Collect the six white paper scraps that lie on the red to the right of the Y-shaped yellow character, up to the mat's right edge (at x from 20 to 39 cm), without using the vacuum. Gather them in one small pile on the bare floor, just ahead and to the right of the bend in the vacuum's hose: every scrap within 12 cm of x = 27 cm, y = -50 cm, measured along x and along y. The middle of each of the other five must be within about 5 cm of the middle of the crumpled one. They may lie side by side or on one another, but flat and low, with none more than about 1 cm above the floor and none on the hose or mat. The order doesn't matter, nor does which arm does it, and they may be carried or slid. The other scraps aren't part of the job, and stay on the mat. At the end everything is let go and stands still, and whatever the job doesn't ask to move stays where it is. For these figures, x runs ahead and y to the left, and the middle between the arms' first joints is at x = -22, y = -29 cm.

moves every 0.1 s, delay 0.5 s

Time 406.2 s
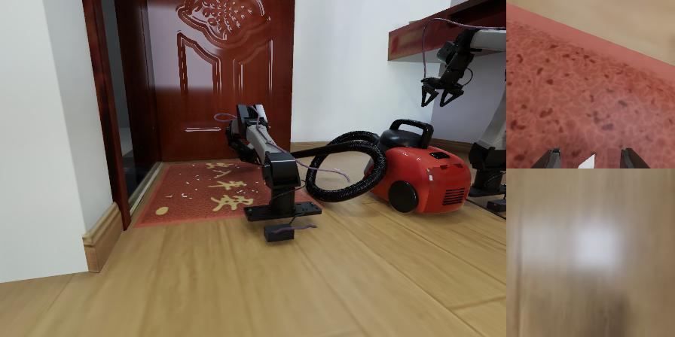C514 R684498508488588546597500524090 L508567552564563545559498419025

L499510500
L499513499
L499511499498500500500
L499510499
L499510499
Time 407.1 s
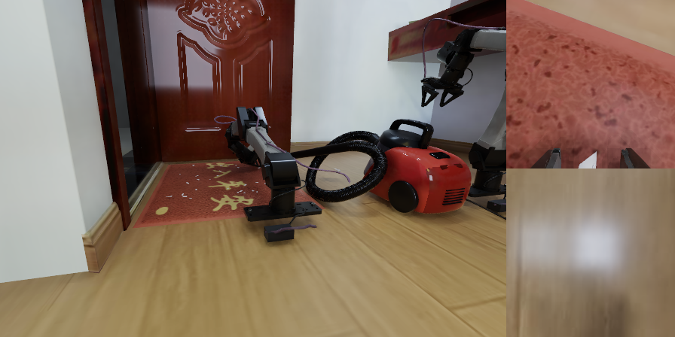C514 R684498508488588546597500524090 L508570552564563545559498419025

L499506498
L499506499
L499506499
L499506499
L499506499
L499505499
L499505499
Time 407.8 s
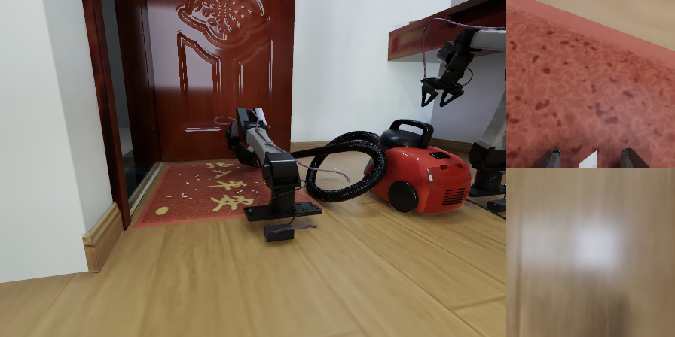C514 R684498508488588546597500524090 L507571552564562544559497419025

L499505499
L499505499
L499505499
L499505499
L499505499498499501482
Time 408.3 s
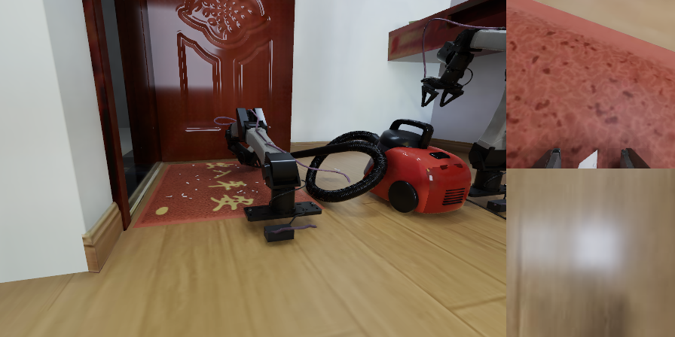C514 R684498508488588546597500524090 L507571552564562545559497419025

L499505499498499501482
L501504497498500500491
L503504495496500499500
L503503495497500499500
L503503495497500499500
L503497495497500499500
L502490495497500499500
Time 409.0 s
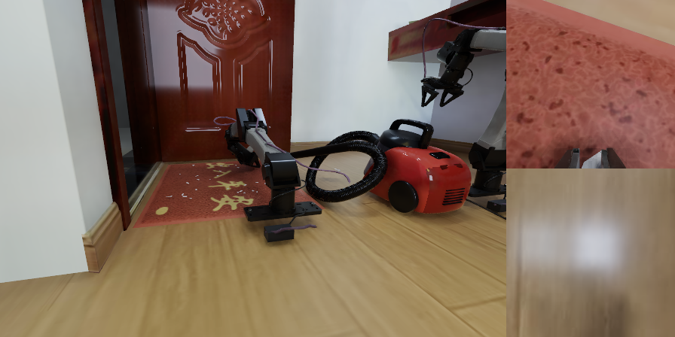C514 R684498508488588546597500524090 L506571554563562546559500419009

L492481486496500499500
L482472477497500499500
L483473478496500499500
L485474483
L490474493
L494473498
L494473499
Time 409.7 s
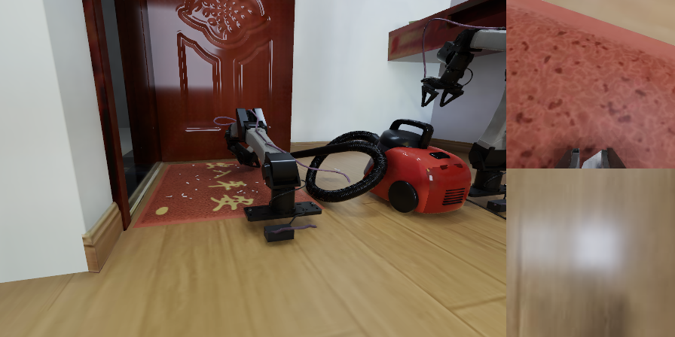C514 R684498508488588546597500524090 L506571553564562546559500419009

L494473499
L495474501503499501500
L496474506506500501500
L498476510508500501500
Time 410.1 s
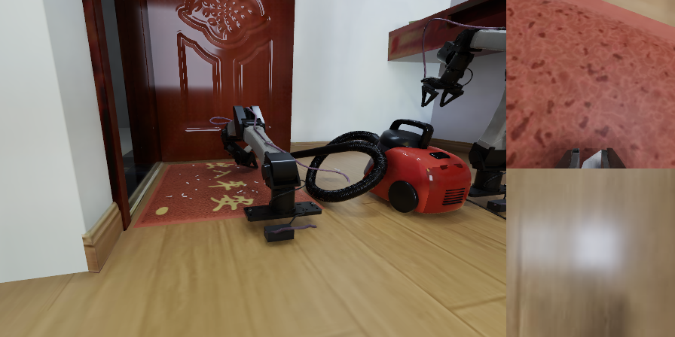C514 R684498508488588546597500524090 L504571548565563543558495419009

L501480511509501501500
L501487509507501501500
L502495506505501500500
L503501503
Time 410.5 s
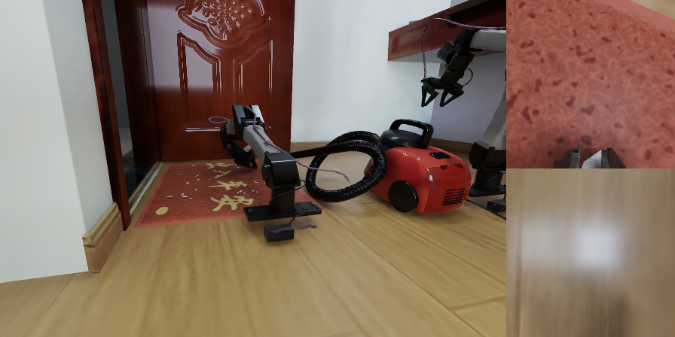C514 R684498508488588546597500524090 L502570545564566540560490420009

L504503501
L504502501
L504501500
L503502499
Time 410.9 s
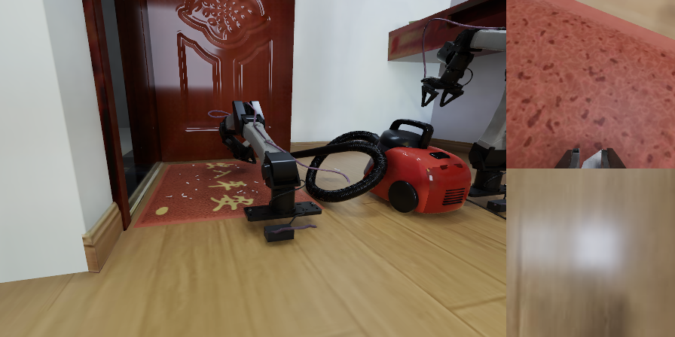C514 R684498508488588546597500524090 L501564547562565544560496420009

L502502499
hold
hold
hold
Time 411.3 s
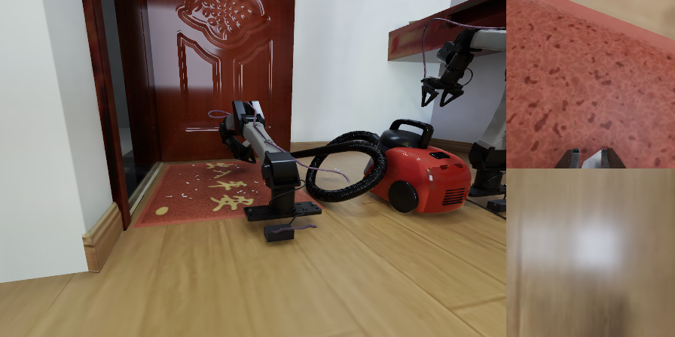C514 R684498508488588546597500524090 L501564548563564545560498420009

L503492500
L507484501
L519471502
L529458504501501500500
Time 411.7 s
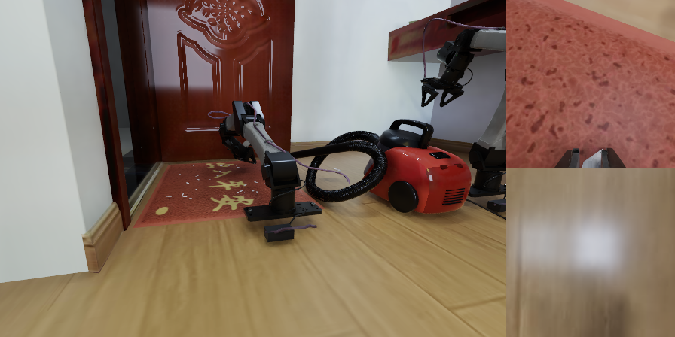C514 R684498508488588546597500524090 L502565547563563544559497420009

L543449505501502500500
L552451504501502501500
L551465502
L546479501498499501500
L538488503498498502500
L535494506499498502500
L534496507499497503500
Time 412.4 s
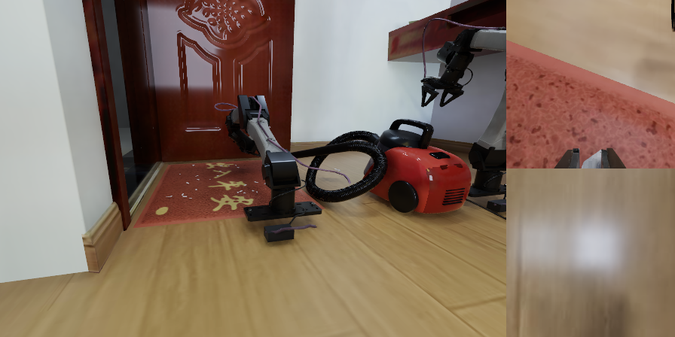C514 R684498508488588546597500524090 L514551549566561543556499417009

L535494507500497503500
L537494507501497503500
L540494507502498503500
L539495508502498502500
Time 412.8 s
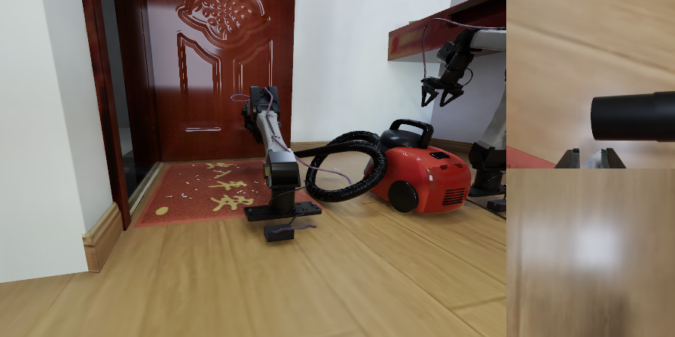C514 R684498508488588546597500524090 L531545548569561539552497414009

L537498509502497502500
L536501509502497502500
L537504509502497503500
L537509509501497503500
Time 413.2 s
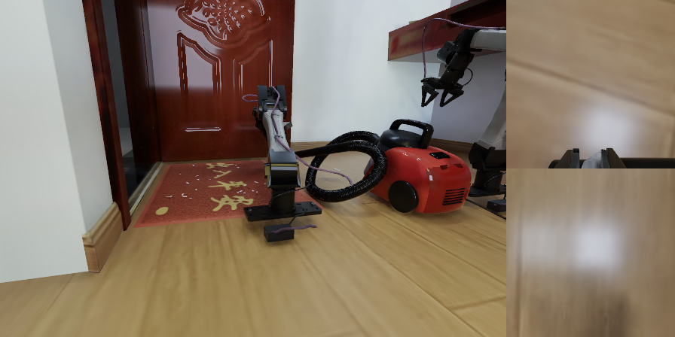C514 R684498508488588546597500524090 L544545548569562537550496413009

L537514510501496502500
L537518511501496502500
L536524513501496502500
L536532513500496502500
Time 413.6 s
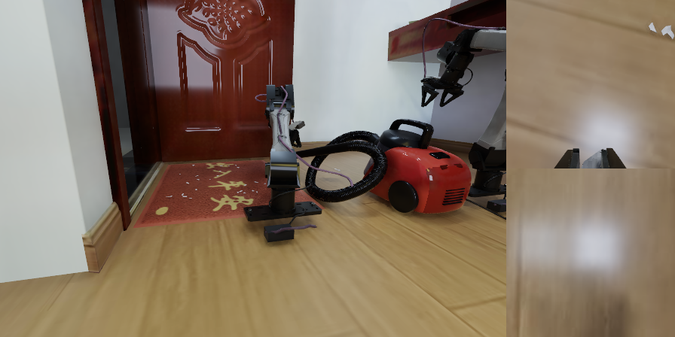C514 R684498508488588546597500524090 L560544549571561535547497412009

L536535512500496503500
L535537511500496503500
L534536512500496502500
L534535512501495502500
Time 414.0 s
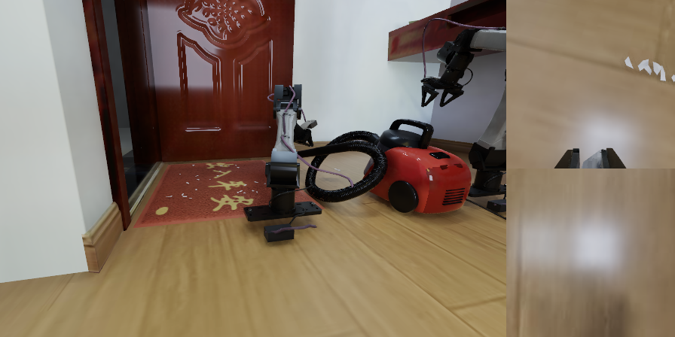C514 R684498508488588546597500524090 L575544548571561535545498411009

L530537512501495502500
L524537510501494502500
L519533511501494502500
L510526511501494502500
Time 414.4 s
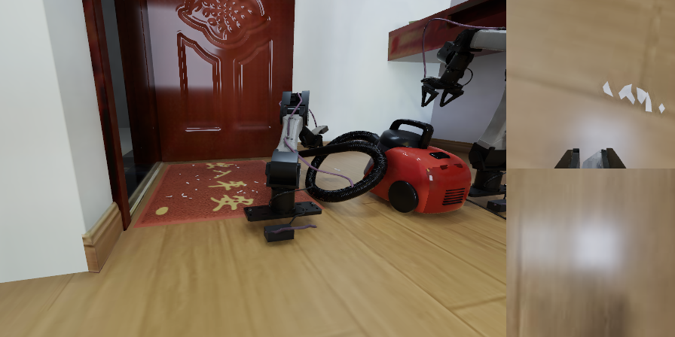C514 R684498508488588546597500524090 L587551548572562533543497410009

L507524512502495502500
L505523511502495502500
L506523511502495502500
L505524510502495502500
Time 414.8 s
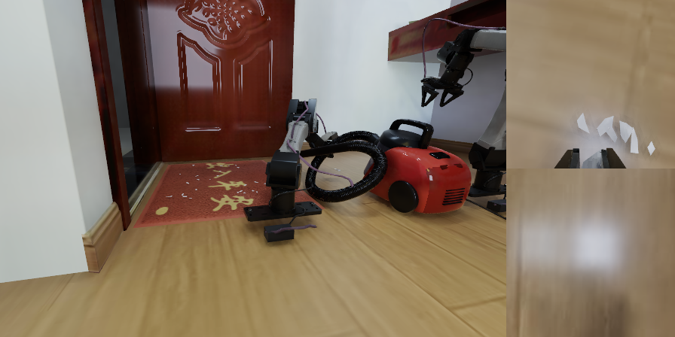C514 R684498508488588546597500524090 L598558547572562532543497410009

L506524508501496502500
L505523507501496502500
L504523508501496502500
L502522508501495502500
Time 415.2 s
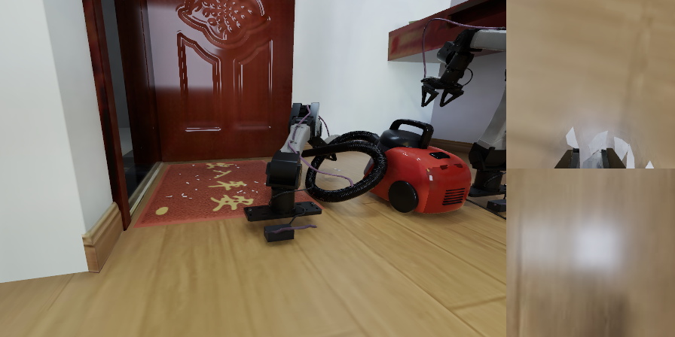C514 R684498508488588546597500524090 L601562548571562533544497410009

L502521509502496502500
L500520508502496502500
L499519508501496502500
L498519508501496502500
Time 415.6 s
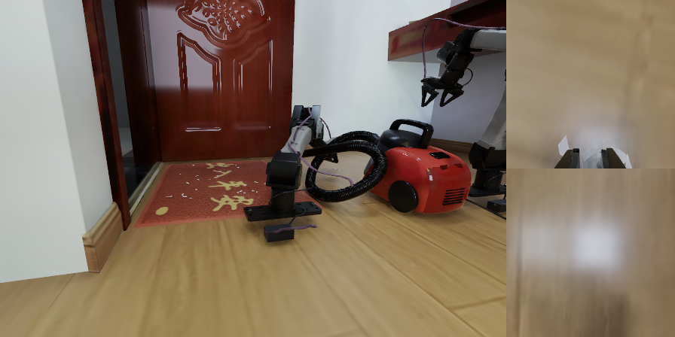C514 R684498508488588546597500524090 L604565547571562533544497410009

L498520507500496502500
L498519507500496502500
L498517506500496502500
L499509504501497502500
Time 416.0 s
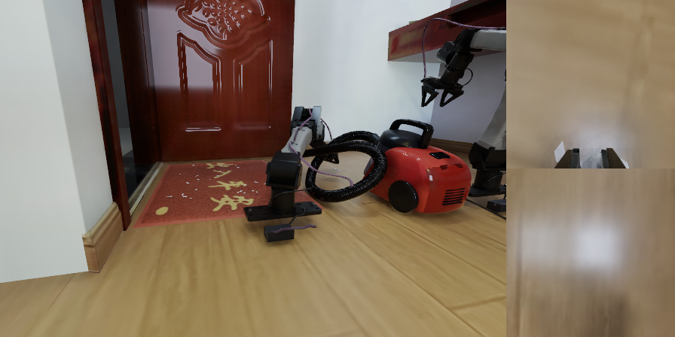C514 R684498508488588546597500524090 L604565548572561533544498410009

L500499503
L501495503
L501496501
L500497500
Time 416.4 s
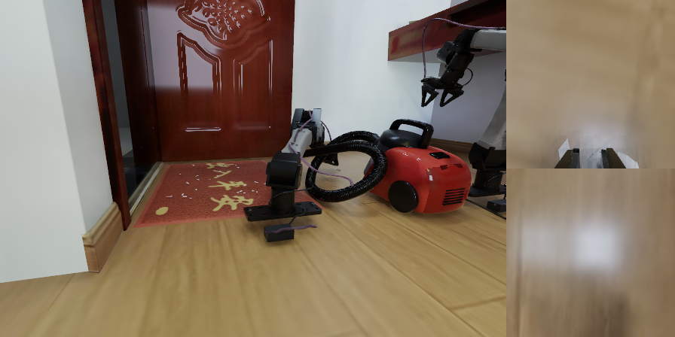C514 R684498508488588546597500524090 L604569548570562534546498411009

L500497499
L500497499
L500497499
L500497499
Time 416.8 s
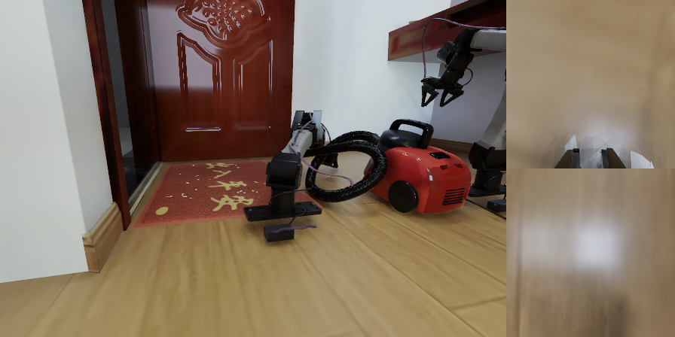C514 R684498508488588546597500524090 L604571549569563537548499412009

L500497499
L500497499
L500498499
L500498499
L500497499
L500496500
L500495500
L501494501
L500494501
L501494501
L501494501500501499509
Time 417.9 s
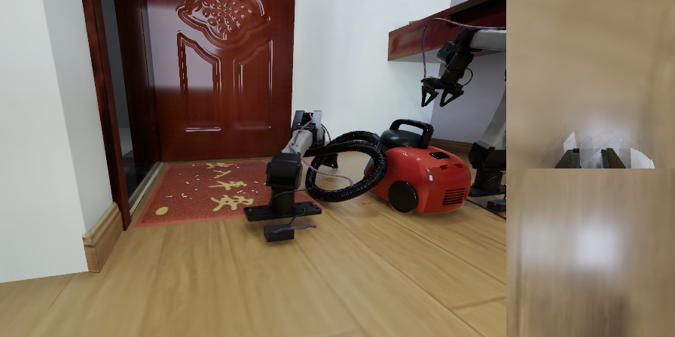C514 R684498508488588546597500524090 L604572549568563536548499412009

L500495501500501499509
L500495501500500499506
L501497500
hold
hold
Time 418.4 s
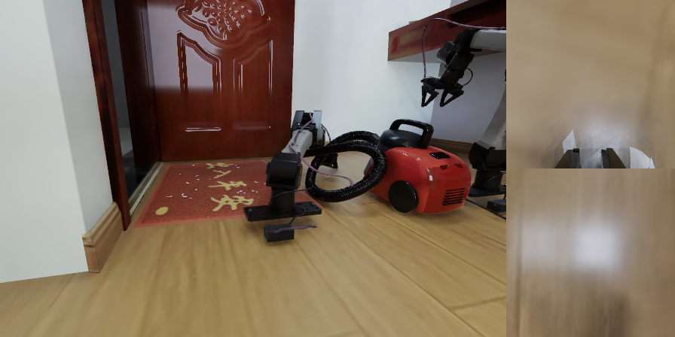C514 R684498508488588546597500524090 L604572549568564536548499412010

L494492500500500499500
L489485501501499498500
L479473500500497501540
L470464503499494503540
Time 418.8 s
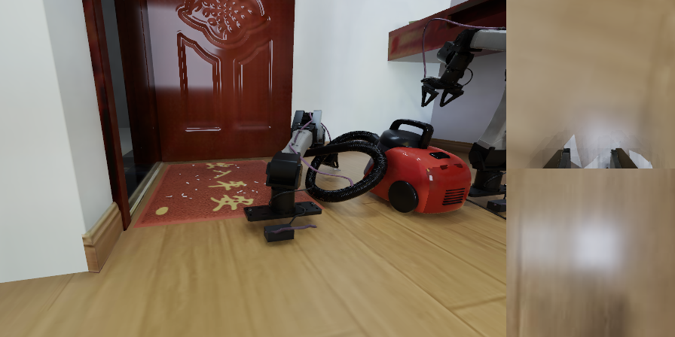C514 R684498508488588546597500524090 L604571549569563536547499412017

L462460506499492504534
L457463504497490505514
L461478501496492506507
L467491499495494506500
L478507497494496505500
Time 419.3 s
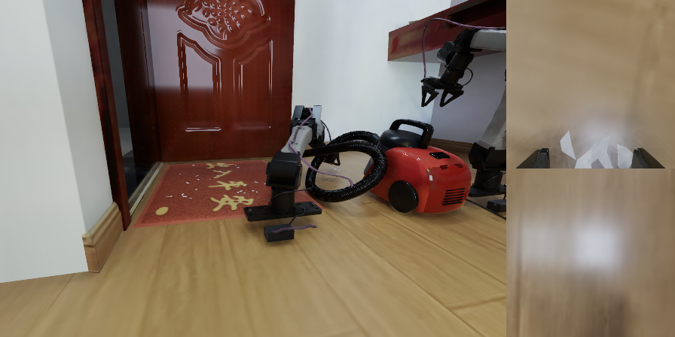C514 R684498508488588546597500524090 L602563548569563537548499412056

L487515497495497505500
L491513499497498504500
L493511501498498503500
L494510501499498503500
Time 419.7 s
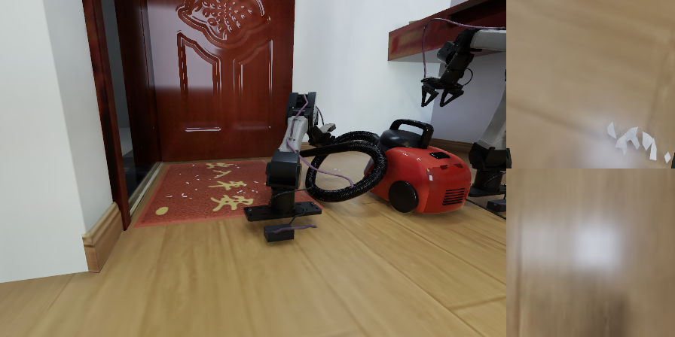C514 R684498508488588546597500524090 L591546551566562542554500416069

L494509502499498503500
L494509502499499503500
L495508501
L497506502
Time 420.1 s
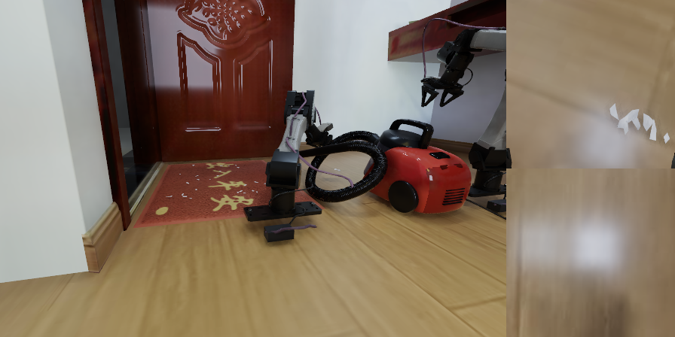C514 R684498508488588546597500524090 L590547549564565540555498416069

L498505502
L499506502
L500509500
L500509500
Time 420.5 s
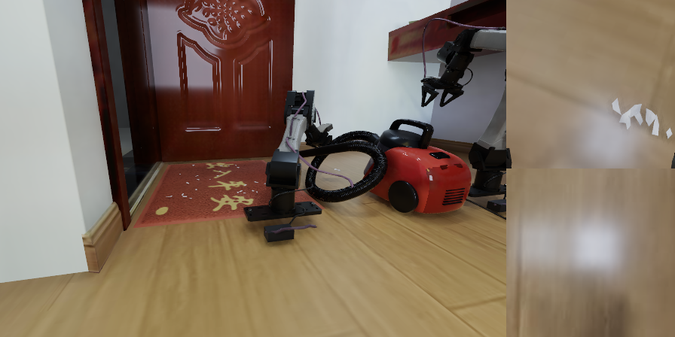C514 R684498508488588546597500524090 L589548549563567541556498417069

L500509500
L500508500
L501506500
L501502500
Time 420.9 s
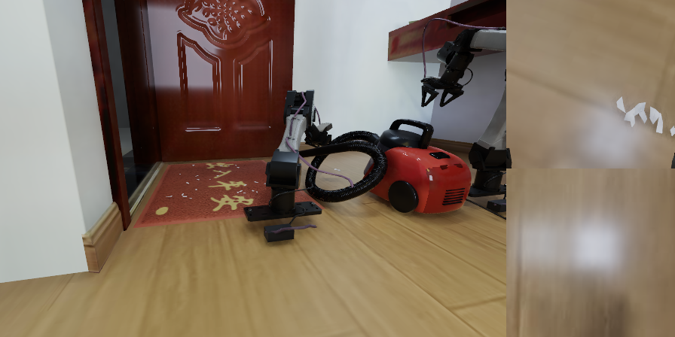C514 R684498508488588546597500524090 L588547550562566541556500417069

hold
L500498500
hold
hold
hold
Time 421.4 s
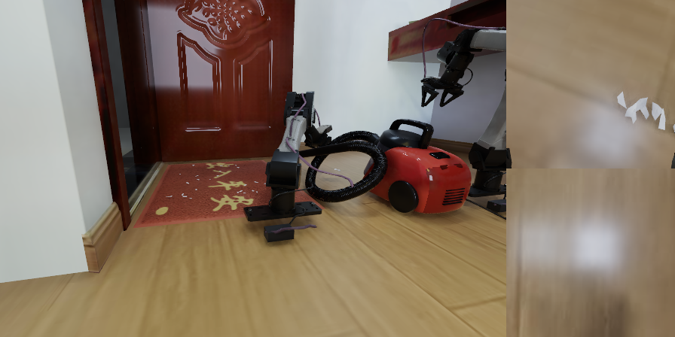C514 R684498508488588546597500524090 L588550550562567540556499417069

hold
hold
hold
hold
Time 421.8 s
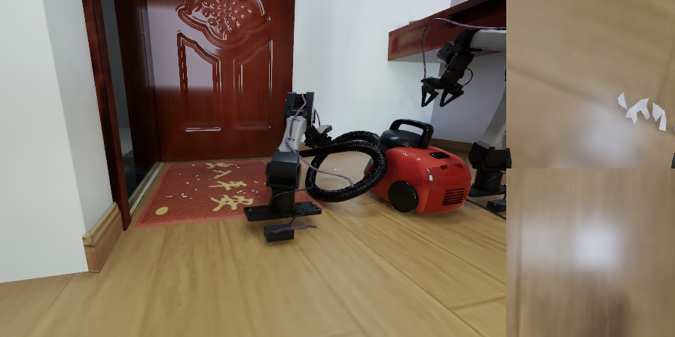C514 R684498508488588546597500524090 L588549550562567541556499417069

hold
hold
hold
hold
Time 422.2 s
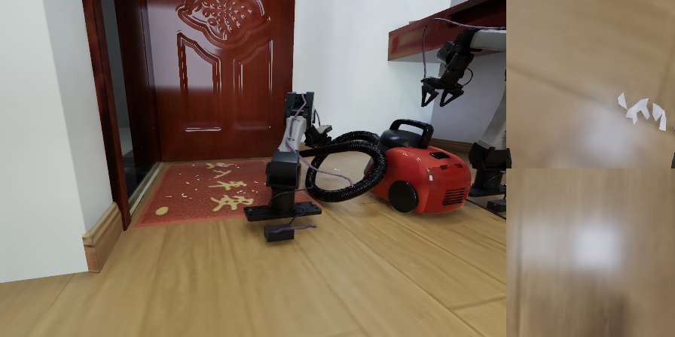C514 R684498508488588546597500524090 L588549550562567541556499417069

hold
hold
